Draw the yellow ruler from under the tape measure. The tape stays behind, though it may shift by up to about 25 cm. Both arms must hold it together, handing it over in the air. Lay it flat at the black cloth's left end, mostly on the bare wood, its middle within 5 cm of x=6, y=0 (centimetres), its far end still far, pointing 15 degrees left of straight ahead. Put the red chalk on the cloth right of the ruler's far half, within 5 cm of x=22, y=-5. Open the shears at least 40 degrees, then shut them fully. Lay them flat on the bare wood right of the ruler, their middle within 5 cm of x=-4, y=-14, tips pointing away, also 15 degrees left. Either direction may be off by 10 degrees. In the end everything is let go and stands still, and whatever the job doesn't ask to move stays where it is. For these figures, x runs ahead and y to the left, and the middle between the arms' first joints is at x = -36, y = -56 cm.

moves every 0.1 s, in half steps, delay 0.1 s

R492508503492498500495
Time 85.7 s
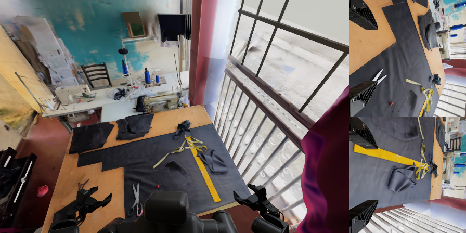C546 R599766341469557576592500538106e570746228 L381765341531556577593499463105e395719214

R482516507486496500495
R475516511483494500495
R476516510483494500500e548480506
R477516508484494499488e551480508
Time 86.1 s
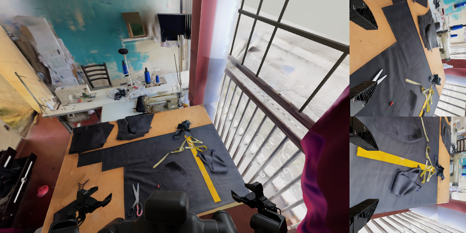C546 R596769343467564569592504540102e575744230 L381765341531556577593499463105e395719214

R476520507483494500489
R475520508483494500491
R476516510484494499500
R476516510483496500500
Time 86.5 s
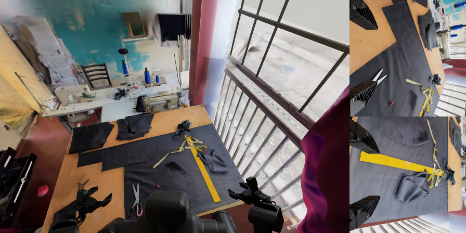C546 R592773344465572560590509542091e585741233 L381765341531556577593499463105e395719214

R477516511483496500500
R477516511483494500500
R479516510484494499500
R479518510483494500490
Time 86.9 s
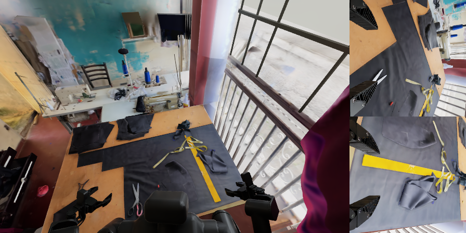C546 R588776346464579550589514543091e593739240 L381765341531556577593499463105e395719214

R476518510483494500490
R477518511483494500491
R479518510484496501500
R482520510486498497500
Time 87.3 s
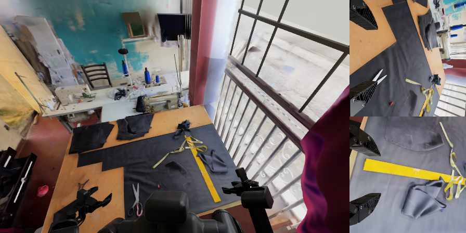C546 R583780347462584539588520544081e600737250 L381765341531556577593499463105e395719214

R479520510487500493500
R477518511487500490500
R480518508487502490500
R490516510487506484489e566418555
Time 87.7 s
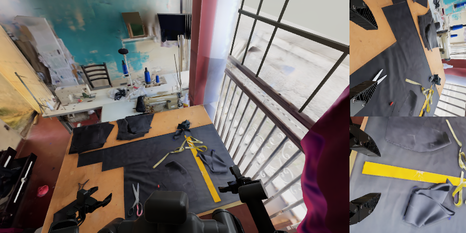C546 R578785349464588531588521543081e605734258 L381765341531556577593499463105e395719214

R487516510486506483489e557428568
R483516511484506482491e545440576
R483516511483506483500e530456578
R486518511484504484500e520466576
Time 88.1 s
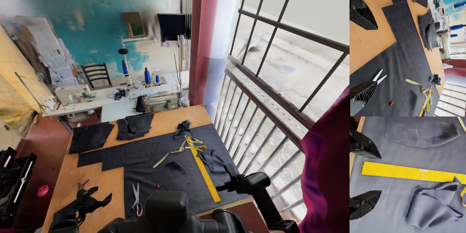C546 R575788350472593525590516540071e613725267 L381765341531556577593499463105e395719214

R487522513486504486500
R486522511487504487500
R484522510489502489500e511460554
R493512507494500494500e516456533
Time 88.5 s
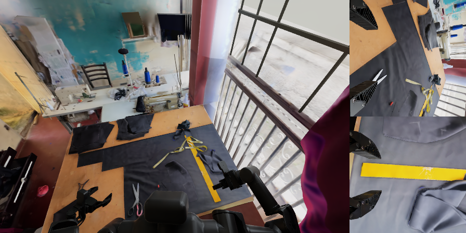C546 R572792352482597517593511536071e615720279 L381765341531556577593499463105e395719214

R497512503496500493490
R493514504493502490490
R484516507490502493492
R487514507492502494500e494492537
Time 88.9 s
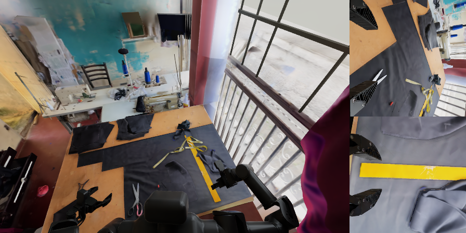C546 R570795352487598512594508534063e615716286 L381765341531556577593499463105e395719214

R489512508494502494500e497486531
R496510504496500493500
R494508506496500496500
R492508503497500497500
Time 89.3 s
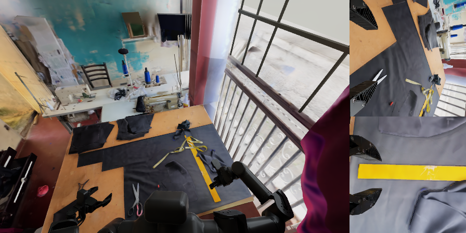C546 R568797353491599508594505533062e614716292 L381765341531556577593499463105e395719214

R493508504496502496500e496494518
R492508503e497492520
R499506504496500496500
R500506503
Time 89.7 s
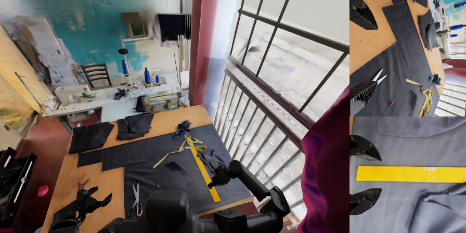C546 R567799354494600505594504533062e613716296 L381765341531556577593499463105e395719214

R493506504497502497500
R494506503496502496500
R492508503e496492518
R494508503497500497500e499490516
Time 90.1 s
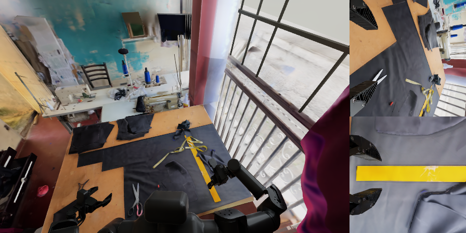C546 R566800354496600503595503532062e611717298 L381765341531556577593499463105e395719214

R500504503
R496506504497502497500
R494506503496502496500
R493506501
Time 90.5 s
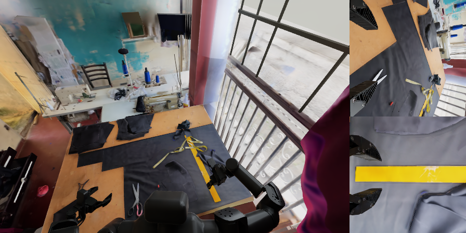C546 R565801355498600501595501531062e610716301 L381765341531556577593499463105e395719214

R494506503
R497504503
Re501492507
Re501490507
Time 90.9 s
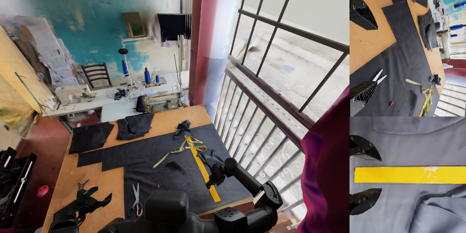C546 R564802355499600500595501531062e609717302 L381765341531556577593499463105e395719214

hold
hold
hold
hold
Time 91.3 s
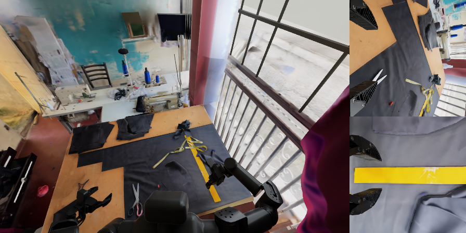C546 R564802355499600500595501531062e610716303 L381765341531556577593499463105e395720215

L521510518493492499500
L541518538486484497500
L558514547484486496500
L555514547484486496488
L557514548484486496488
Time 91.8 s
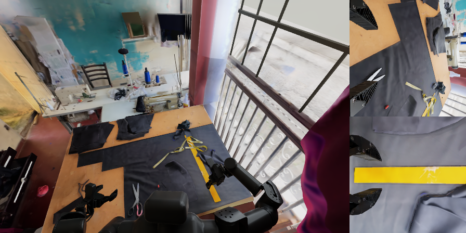C546 R564802355499600500595501531062e610716303 L388770347523564573597494475105e391725221

L555512549486486497489
L554510551486486497494
L557512554486484497500
L552508555487486496500e514574624
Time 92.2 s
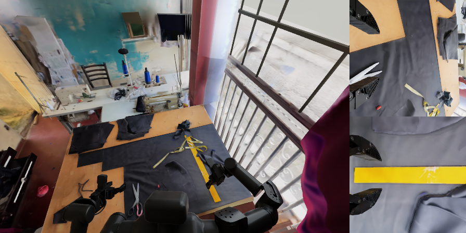C546 R564802355499600500595501531062e610716303 L397775355515573566599490489092e388738239

L557506559490486493492e504544612
L550518552484482496492
L554522548483484494493
L557524548480484494500e456474569
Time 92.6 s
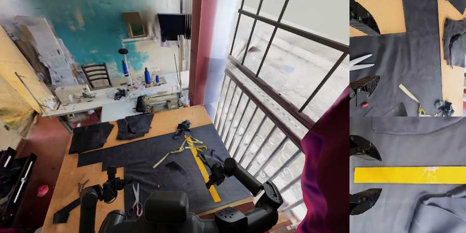C546 R564802355499600500595501531062e610716303 L407777365509579561599487502086e389747260

L558526547480484494500e460474571
L554526540482486496500
L555524541483486497492
L555522547483484497492
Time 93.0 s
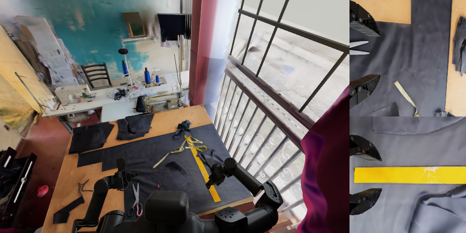C546 R564802355499600500595501531062e610716303 L417782374504586551597485517084e384744274

L557520545483484494493e503490579
L555518547483484494500e503484579
L548520545482484499500
L552520544483484497500
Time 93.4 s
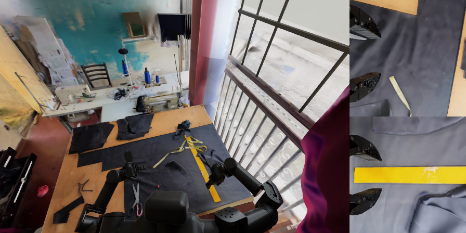C546 R564802355499600500595501531062e610716303 L427786382501592540594485531077e387744290

L554518545484484496491e513474581
L552518547483482497491
L545518545484484499493
L550518544484484499500
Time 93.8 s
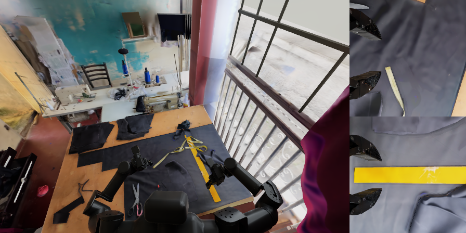C546 R564802355499600500595501531062e610716303 L437790391500596529589487544069e392740305

L550520547482482499500e537462582
L548518545483484497500e544464575
L545516548484484499492
L547520547482482499492
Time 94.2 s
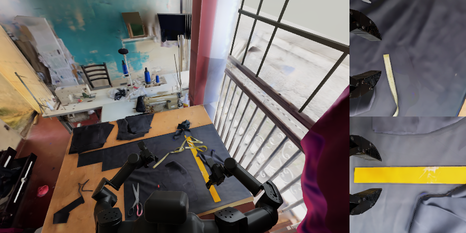C546 R564802355499600500595501531062e610716303 L447794400499599517582491556067e400734320

L547518541483482497494
L538528538484482499500
L535540535483482497500e575456555
L530538527486486497500e568452548
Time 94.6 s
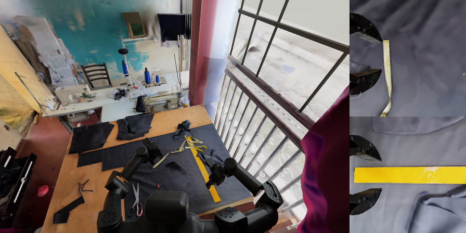C546 R564802355499600500595501531062e610716303 L457800407501600504574497567061e415730331

L506532523494492503500
L503534511
L500534503
L500528503
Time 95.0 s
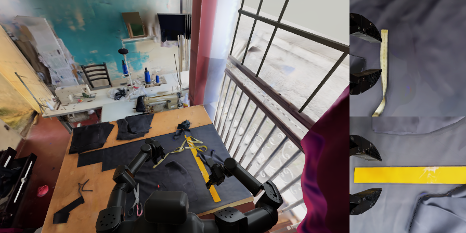C546 R564802355499600500595501531062e610716303 L460807411501600500571499570061e425725336

L501522501
L501516501
L500514503e510486507
L501510504e508486508
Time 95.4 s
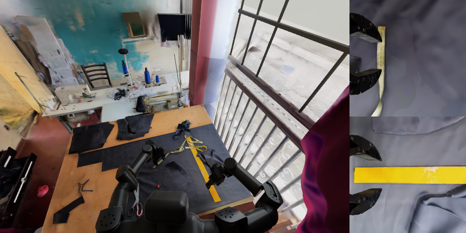C546 R564802355499600500595501531062e610716303 L461812411501600500571499570061e429724337

L493508504
L499508501
L501510501
L503508503
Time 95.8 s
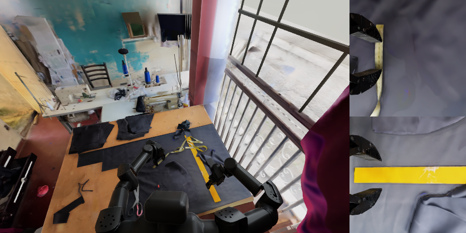C546 R564802355499600500595501531062e610716303 L460814411501600500571500570061e430723338

L500504503
hold
hold
hold
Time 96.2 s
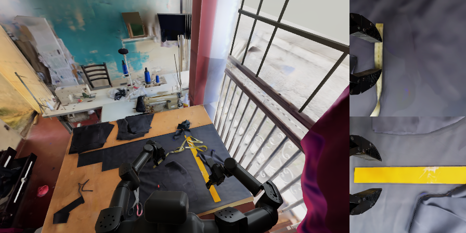C546 R564802355499600500595501531062e610716303 L461814412501600500571499570061e432722339

hold
R499510504
R497520508
R494524511 L499504499
R494522508 L499504499
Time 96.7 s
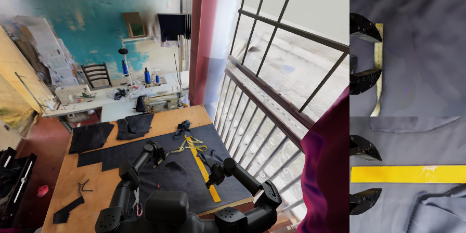C546 R564804357499600501595500531062e609717303 L461814412501600500571499570061e433722339

R496518507499502499500 L499504499
R496518504 L499504499
R494518506e494496511 L497504497
R496516504e497494511 L497504497
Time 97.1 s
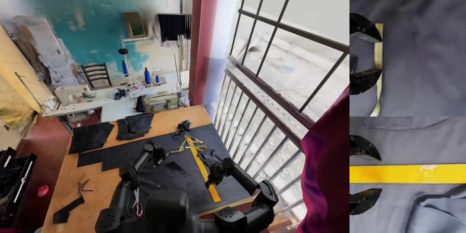C546 R564808358500600500595500530062e607719305 L461814412501600500571499570061e433722339

R500512506 L497504497
R501512504 L497504497
R497510503 L497504497
R497510500 L497502497
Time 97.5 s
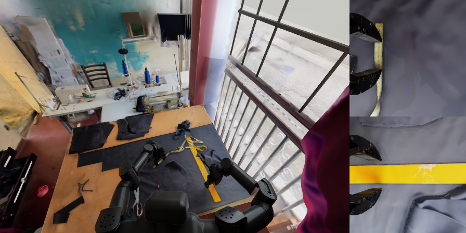C546 R564810359500600500595500530062e606719307 L461814412501600500571499570061e433722339

R497512500 L497502497
R497512500 L497504497
R497510497e500494506 L497504497
R497510497e501492504 L497502497e493492504
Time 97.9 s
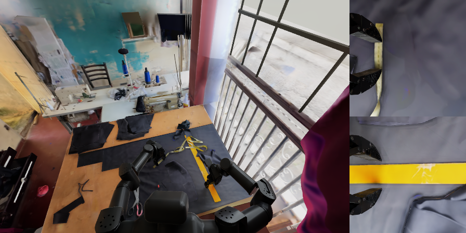C546 R563812360500600500595500530062e606719307 L461814412501600500571499570061e432722339

R503508500 Le493490504
R501508501 L496502499
R499508501 L497502497
R497510500 L499502499
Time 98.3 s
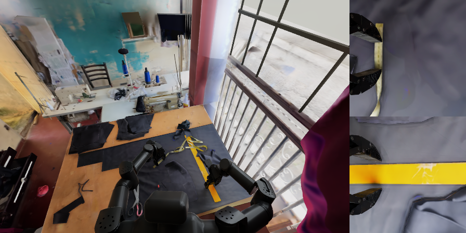C546 R564813360500600500595500530062e606719307 L461815412501600500571499570061e432721339

R497512497 L499502499
R497512497 L497502497
R496510499 L497502497
R499506499 L499502499
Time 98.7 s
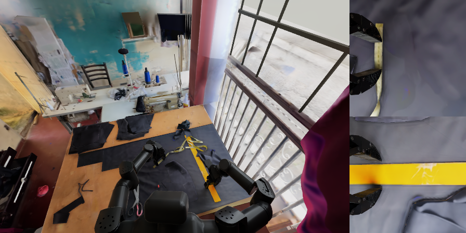C546 R563815360500600500595500530062e605719308 L461814412501600500571499570061e432720339

R499504499 L499502499
R499504499 L499502499
R499504499 L499502499
R499504499 L499502499
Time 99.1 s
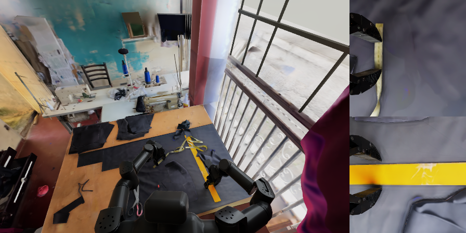C546 R563815360500600500595500530062e605719308 L461814412501600500571499570061e432720339

R499504499
R500504497 L499502499
R500504497 L499502499
R500504497 L499502499
R500504497
R500504497 L499502499
R500504497
R500504497 L499502499
R500504497
R500502497500500500493 L499504499
R500498497500500500493 L499504499
R500498497500500500484 L499504499
R501498499499500499487 L499504499
R501498499499500499460 L499504499
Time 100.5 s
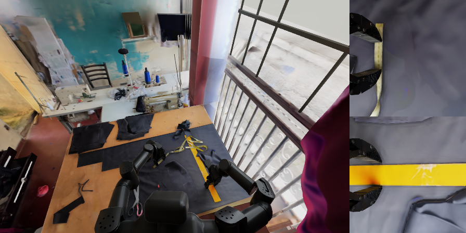C546 R563815360500600500595500530052e605719308 L461815412501600500571500570061e433720339

R501500499500500500460 L499504499
R501500499499500501460 L497504497
R500500497499500501460 L497504497
R501500499500500500460 L497504497
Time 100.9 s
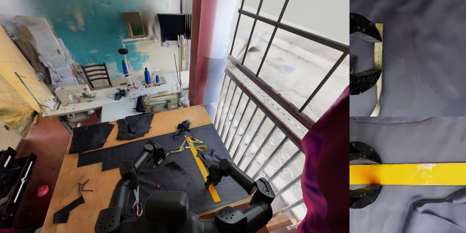C546 R563815360500600500595500530047e605719307 L461814412501600500571499570061e432720339

R504500487 L497504497
R507500476 L497504497
R508500469 L497504497
R507500470 L497504497
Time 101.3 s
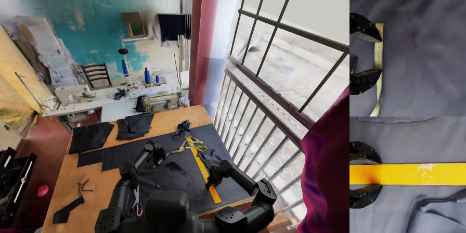C546 R564815357500600501595500530047e607719305 L461814412501600500571499570061e432720339

R507500470 L497504497
R507500470 L497504497
R508500469 L497504497
R507500473 L497504497
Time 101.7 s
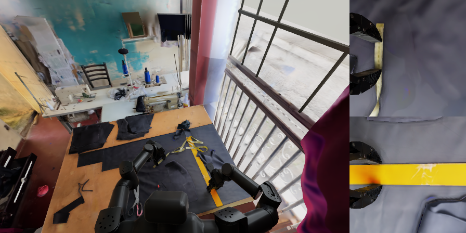C546 R566815352500600501595500530047e610717301 L461814412501600500571499570061e432720339

R507500470 L497504497
R507500470 L497504497
R510500467 L497504497
R508500472 L497504497
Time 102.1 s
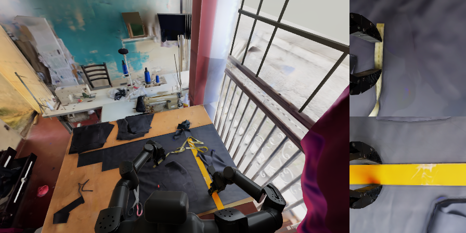C546 R567815347500600500595500530047e613715297 L461814412501600500571499570061e432720339

R507500473 L497504497
R507498470 L497504497
R508498469 L497504497
R507500473 L497504497
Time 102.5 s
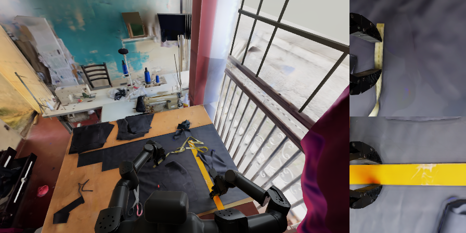C546 R569815341500600500595500530047e615712293 L461815412501600500571499570061e432720339

R507500473 L497504497e499492504
R507500470 L497504497e499492504
R508498469 L496504499
R507498473 L496504499
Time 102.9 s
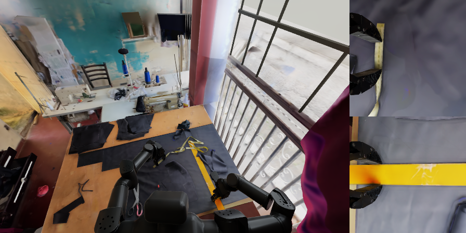C546 R571815336500600500595500530047e617709290 L461815412501600500571499570061e432719340

R507500473 L496504499
R507500470 L497504497
R508500469 L497504497
R507498473 L497504497
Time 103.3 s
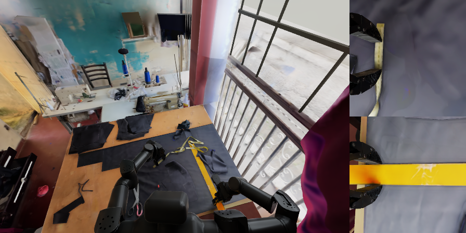C546 R572815330500600500595500530047e619705286 L461815412501600500571499570061e432719340

R507498473 L497504497
R507500470 L497504497
R508500469 L497504497
R506500472 L497504497
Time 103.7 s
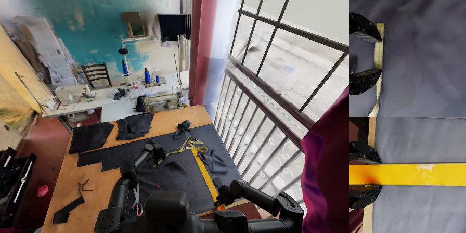C546 R574815325500600501595500530047e620702283 L461815412501600500571499570061e432719340

R506498472 L497504497
R507498470 L497504497
R508500469 L497504497
R507500473 L497504497
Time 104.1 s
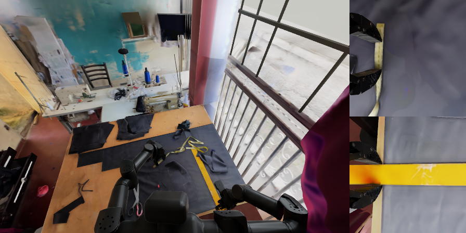C546 R576814320500600500595500530047e622697280 L461815412501600500571499570061e432719340

R506498472 L497504497
R507498470 L497504497
R508500469 L497504497
R507500473 L497504497
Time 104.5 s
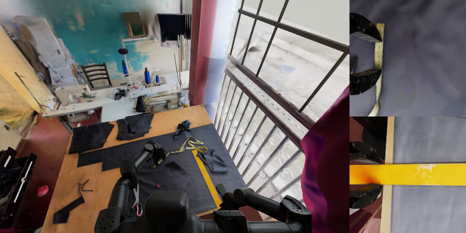C546 R577814314500600500595500530047e622693278 L461815412501600500571499570061e432719340

R507498473 L497504497
R507498473 L497504497
R508498472 L497504497
R506498475 L497504497
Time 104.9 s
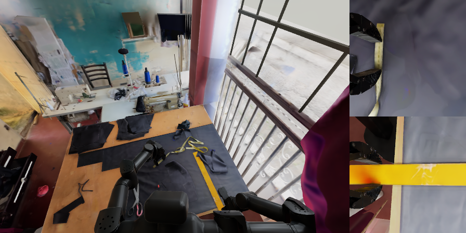C546 R579814309500600500595500530047e623689276 L461815412501600500571499570061e432719340

R506498475 L497504497
R506500472 L497504497
R507500470 L497504497
R506498472 L497504497
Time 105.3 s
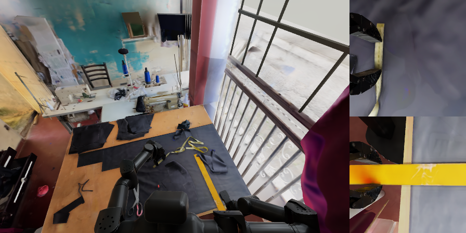C546 R581814304500600500595500530047e623685274 L461815412501600500571499570061e432719340

R506498475 L497504497
R507498473 L497504497
R507498470 L497504497
R506498475 L497504497
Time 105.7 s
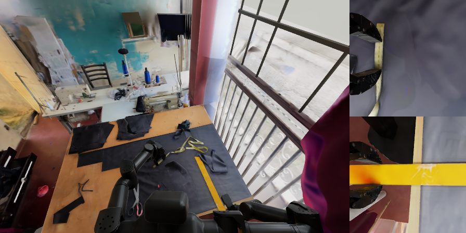C546 R583814298500600500595500530047e623681272 L461815412501600500571499570061e432719340

R506496475e499476504 L497504497
R506492475e496472504 L497504497
R507490470 L497504497
R504492476 L497504497
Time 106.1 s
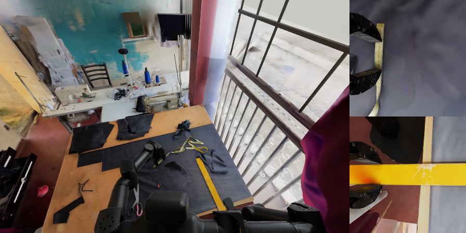C546 R584813293500600500595500530047e622677272 L461815412501600500571499570061e431719340

R503484486 L499492496
R500474494 L500480494
R499470499 L503472494
R497474500 L513468501
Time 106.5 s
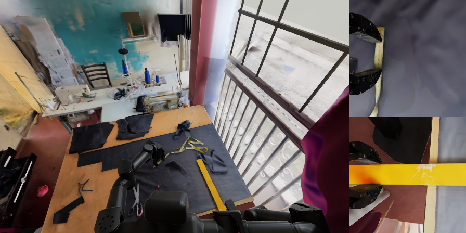C546 R585810290500600500595500530047e621671271 L459813411499600499571501571061e428720339

R497472503 L516468499
R499470504 L518468493
R499468507 L521468490
R497472506 L521472490
